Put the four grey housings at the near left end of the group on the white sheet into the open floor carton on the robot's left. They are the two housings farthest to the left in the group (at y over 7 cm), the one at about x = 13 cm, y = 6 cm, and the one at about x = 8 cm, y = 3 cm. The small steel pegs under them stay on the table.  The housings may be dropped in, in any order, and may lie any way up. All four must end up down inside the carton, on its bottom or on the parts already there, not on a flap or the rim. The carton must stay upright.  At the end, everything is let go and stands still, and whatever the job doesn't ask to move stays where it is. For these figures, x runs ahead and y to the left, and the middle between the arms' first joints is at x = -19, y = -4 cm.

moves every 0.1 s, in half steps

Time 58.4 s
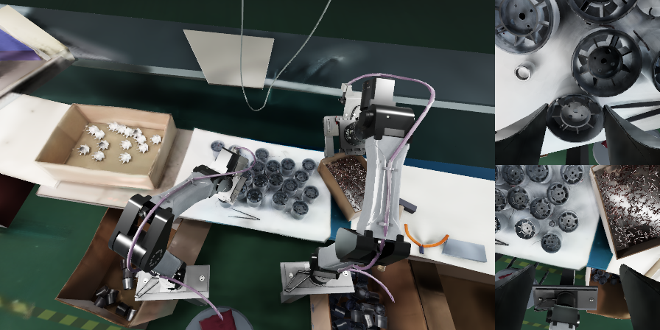C559 R570654355501588547600497505087 L485718351517591537588503452055

L494418490520500489500
L494412492523500487500
L494432492520500489500
L494452492514500493500
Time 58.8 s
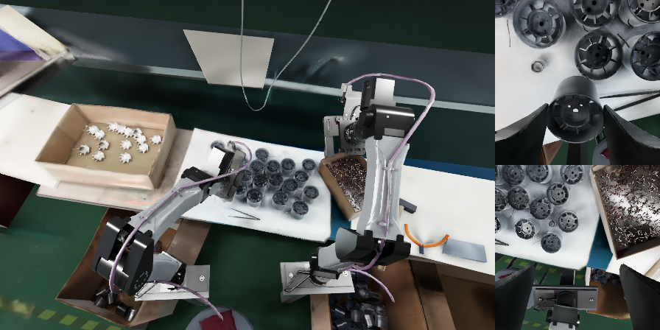C559 R570654355501588547600497505087 L485707351523585547588502453055

L492476490506500498500
L492488490
L494492492
L494492492
L494490492
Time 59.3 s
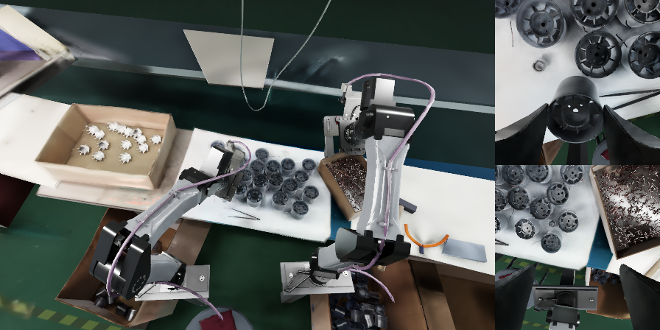C559 R570654355501588547600497505087 L485705350524584548588502453055

L494492492
L496492494
L496498496
L496502496
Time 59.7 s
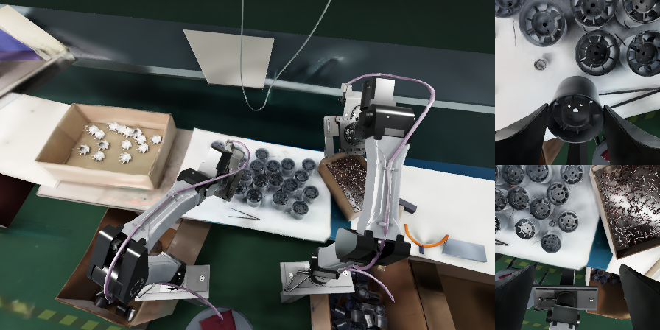C559 R570654355501588547600497505087 L484704350524584549588502453055

L496504496
L498504496
L498504498
L498504498
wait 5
L490494498
L480488499
